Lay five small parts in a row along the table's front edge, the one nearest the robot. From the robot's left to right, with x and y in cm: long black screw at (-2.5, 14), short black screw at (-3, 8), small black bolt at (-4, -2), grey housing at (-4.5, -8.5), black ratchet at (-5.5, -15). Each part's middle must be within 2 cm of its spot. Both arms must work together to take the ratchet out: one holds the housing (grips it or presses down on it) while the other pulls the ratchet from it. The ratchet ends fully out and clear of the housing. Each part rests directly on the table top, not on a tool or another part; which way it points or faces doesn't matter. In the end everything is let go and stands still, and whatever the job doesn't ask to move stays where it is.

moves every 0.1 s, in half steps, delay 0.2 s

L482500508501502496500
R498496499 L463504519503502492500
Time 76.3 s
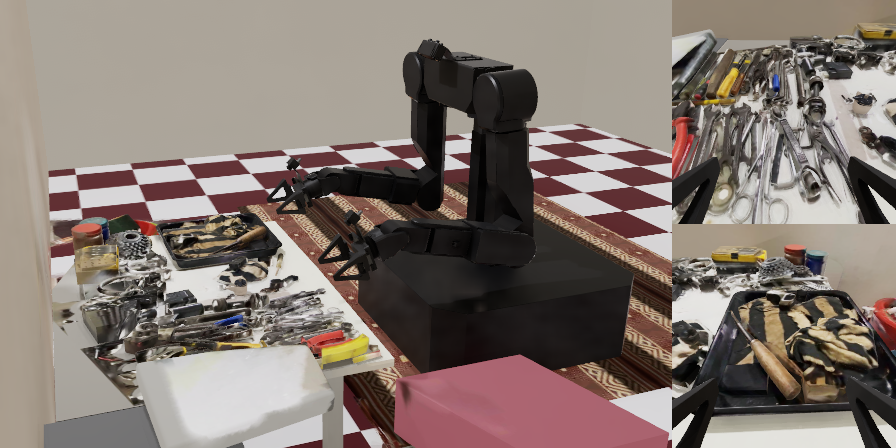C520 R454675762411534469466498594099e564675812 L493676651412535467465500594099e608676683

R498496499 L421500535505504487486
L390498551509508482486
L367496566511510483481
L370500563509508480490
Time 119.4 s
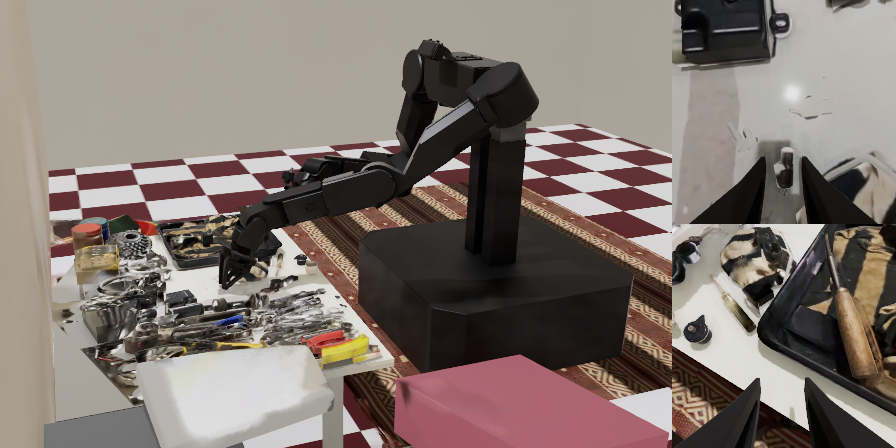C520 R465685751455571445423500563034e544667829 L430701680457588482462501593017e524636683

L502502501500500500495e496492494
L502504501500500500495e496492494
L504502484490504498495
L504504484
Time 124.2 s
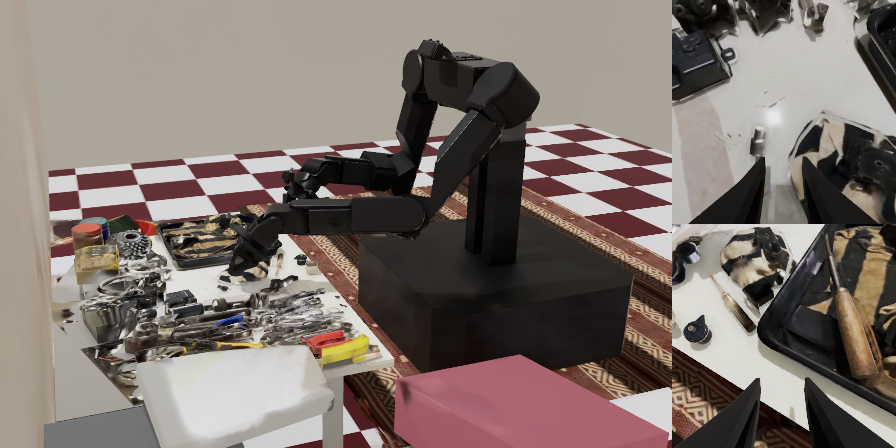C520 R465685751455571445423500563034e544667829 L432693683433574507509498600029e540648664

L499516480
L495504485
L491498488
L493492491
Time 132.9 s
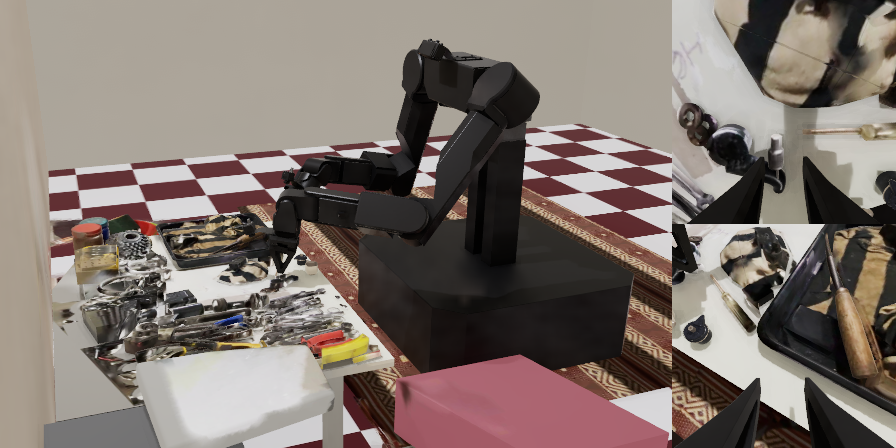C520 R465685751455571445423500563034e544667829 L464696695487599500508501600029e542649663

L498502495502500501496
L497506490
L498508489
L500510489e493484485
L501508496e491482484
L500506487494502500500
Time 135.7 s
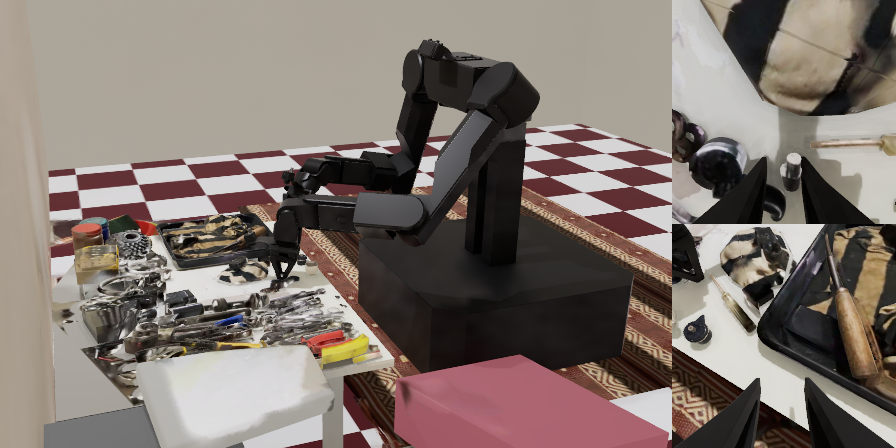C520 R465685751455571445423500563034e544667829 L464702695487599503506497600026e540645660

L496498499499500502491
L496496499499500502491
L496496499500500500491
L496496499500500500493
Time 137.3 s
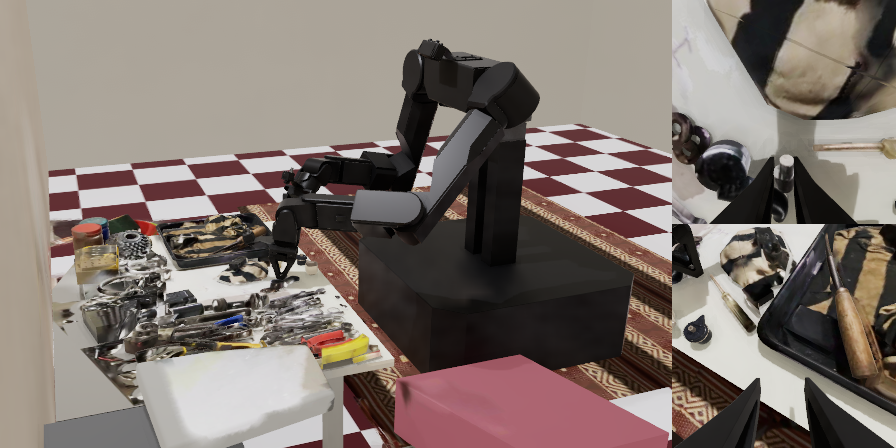C520 R465685751455571445423500563034e544667829 L464701694487599502507499600014e539643658

L538454495501490503500e518488457
L584474490501486504500e547502441
L619500488497492501500
L626514499503490499500
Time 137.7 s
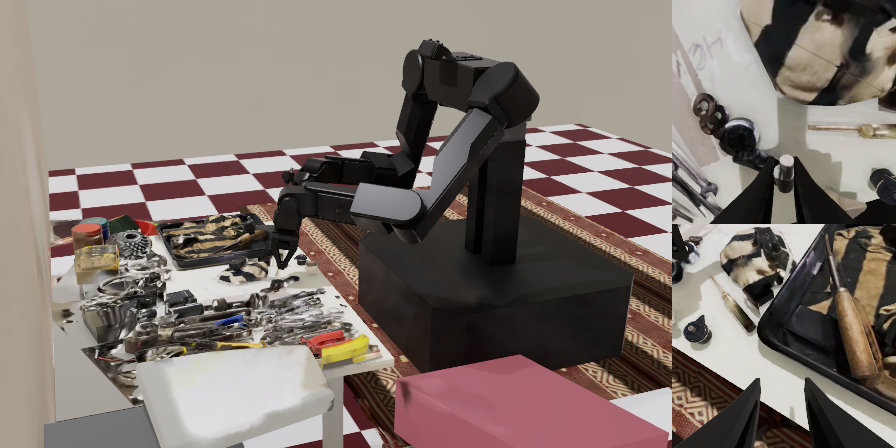C520 R465685751455571445423500563034e544667829 L469692692485599500498500600014e542642654

L591538518506494496500
L550548516503496499500e522510493
L517542511e497494497
L513532500
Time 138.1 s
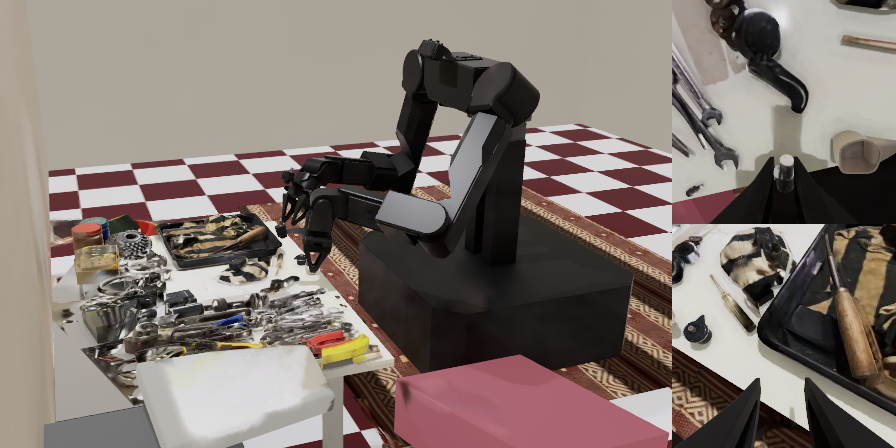C520 R465685751455571445423500563034e544667829 L485697692485599500489498599014e552645646

L501516492
L501512492
L503510497e492486493
L505508498e492486493
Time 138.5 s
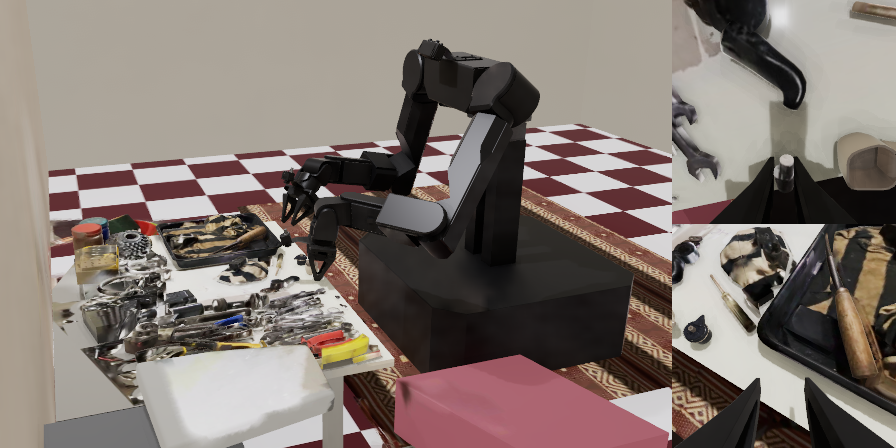C520 R465685751455571445423500563034e544667829 L487701692486599498491500600014e551645646

L502502490
L502504494
L501504496
L501504496
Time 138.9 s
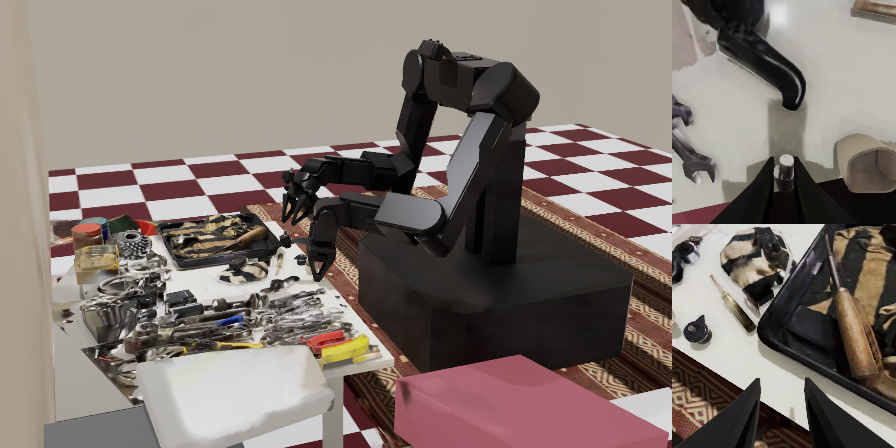C520 R465685751455571445423500563034e544667829 L487701692487599499491499600014e550643646

L501504496501498498517
L501502496501498498517
L503502497501500498512
hold
hold
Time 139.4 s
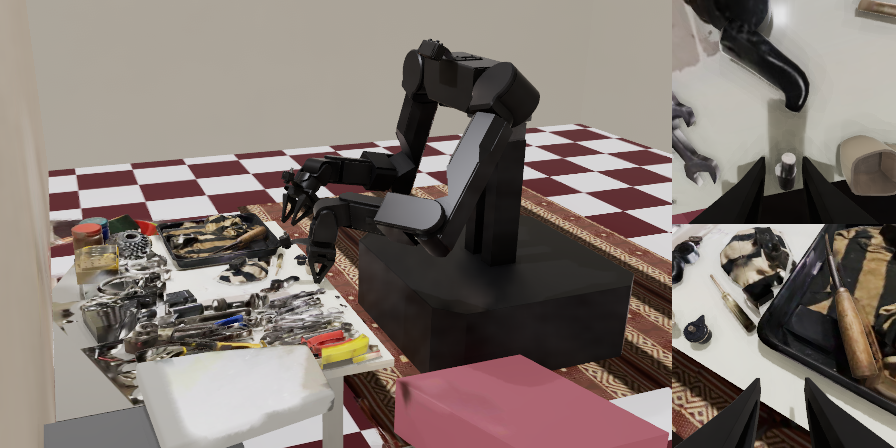C520 R465685751455571445423500563034e544667829 L487702692487599499490500600029e550643646

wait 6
L499494502
L499486502
L497466501499500508500
L494444500498502516500e493468474
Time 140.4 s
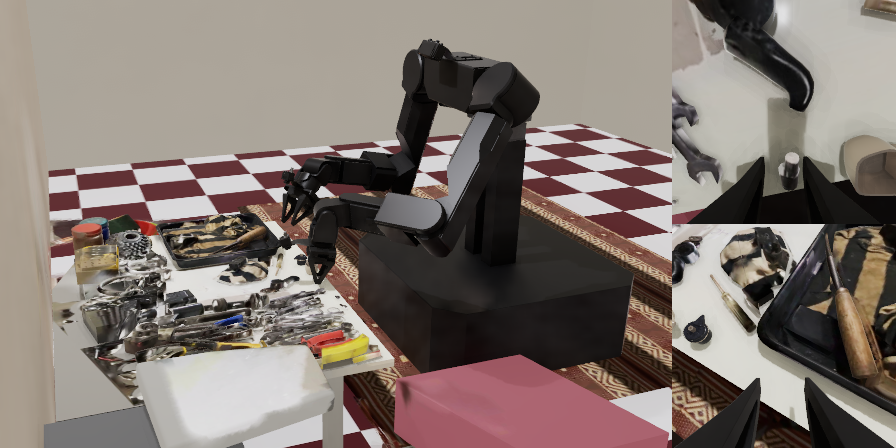C520 R465685751455571445423500563034e544667829 L488701692488599499489500599029e551642644

L511438506497504537500e519480465
L527442512494508551500
L573468533499510551500
L606496547500510547500
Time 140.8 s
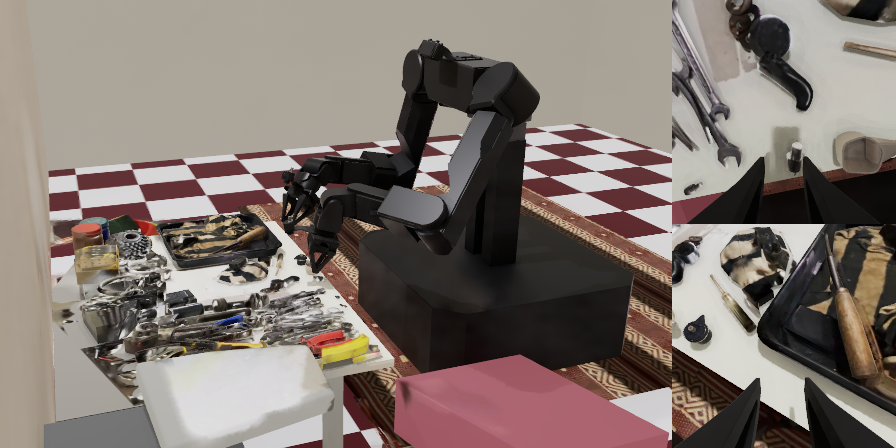C520 R465685751455571445423500563034e544667829 L485689689463593494488501599029e555642641

L601504545502510535500
L575498534502508524500
L540492519500504517500
L529496515502504511500
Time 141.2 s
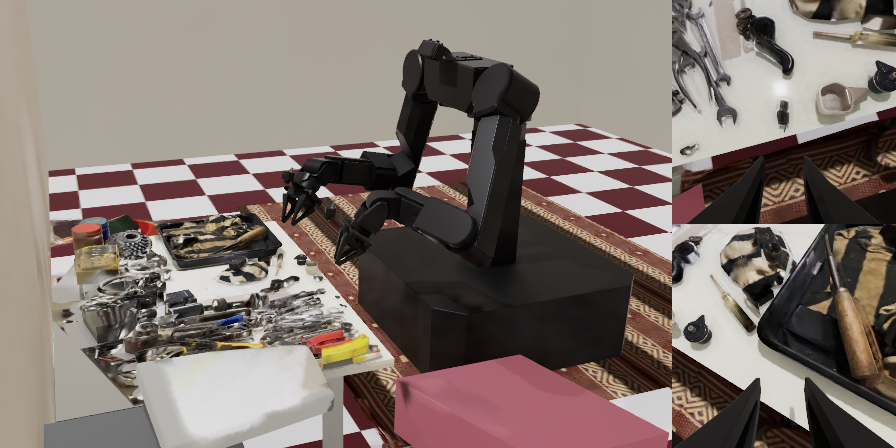C520 R465685751455571445423500563034e544667829 L501689695439579494491500600029e569648638

L520500509502502507500
L521506508501502503500
L511500506
L509500505
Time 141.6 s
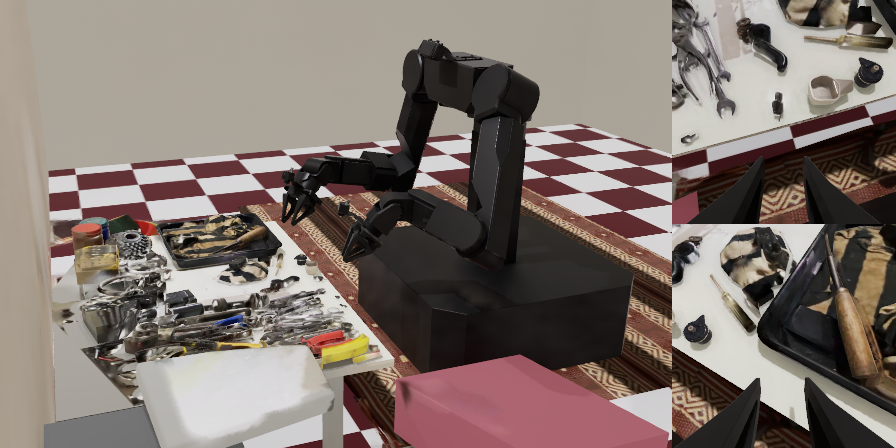C520 R465685751455571445423500563034e544667829 L504688696434575495492499600029e573650638

L507500505
L507500505
L507500505
L507502505
L503502503
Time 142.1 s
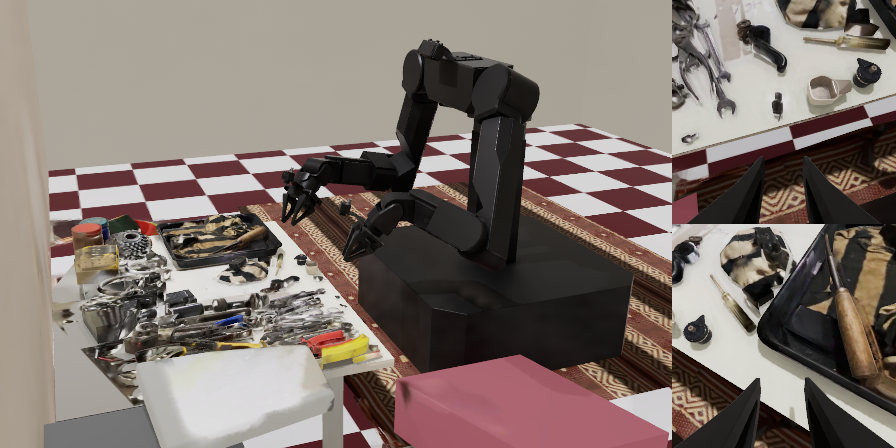C520 R465685751455571445423500563034e544667829 L504688696433574496493499600029e574651638

hold
hold
hold
hold
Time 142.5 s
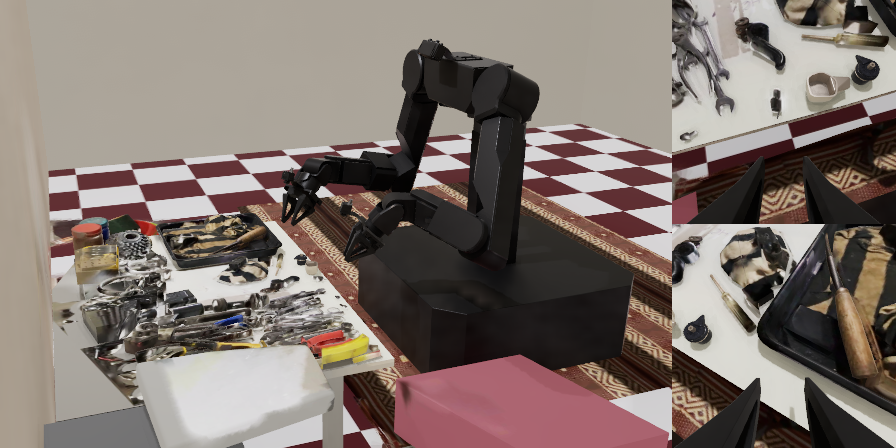C520 R465685751455571445423500563034e544667829 L505688696433575496493499600029e574651638

hold
hold
hold
hold
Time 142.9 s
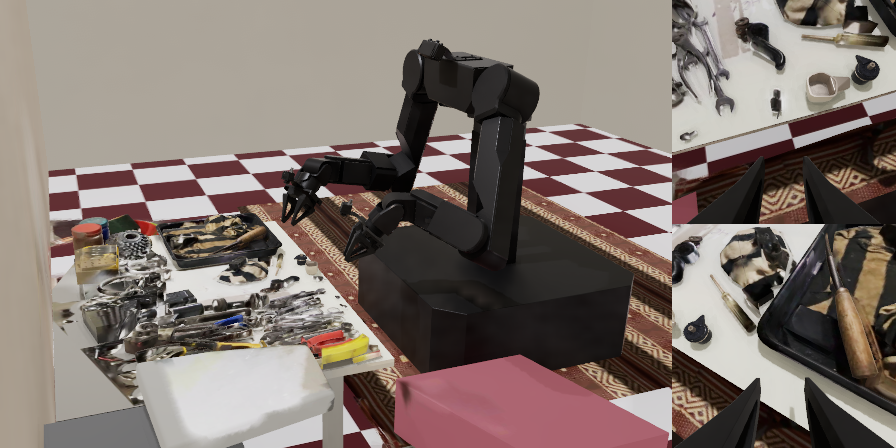C520 R465685751455571445423500563034e544667829 L505688696433575496493499600029e574651638

hold
hold
hold
hold
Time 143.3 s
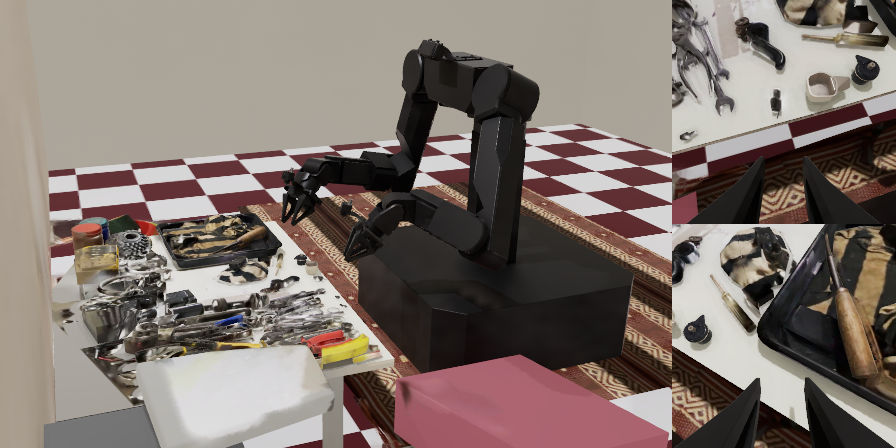C520 R465685751455571445423500563034e544667829 L505688696433575496493499600029e574651638

hold
hold
hold
hold
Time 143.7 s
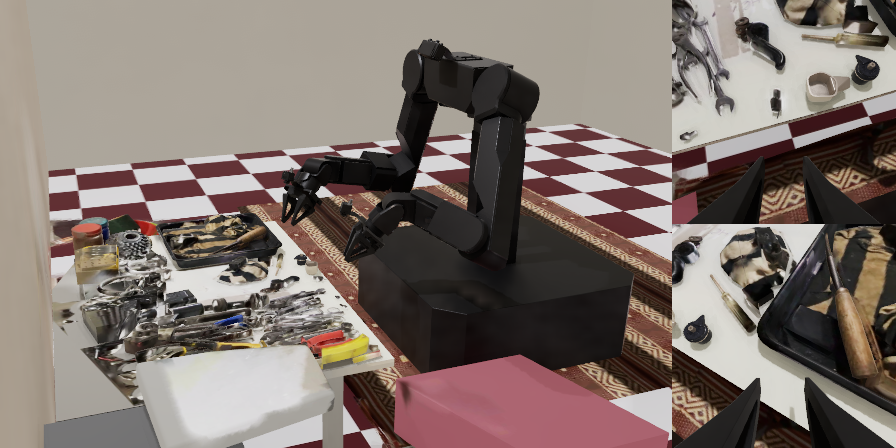C520 R465685751455571445423500563034e544667829 L505688696433575496493499600029e574651638

done
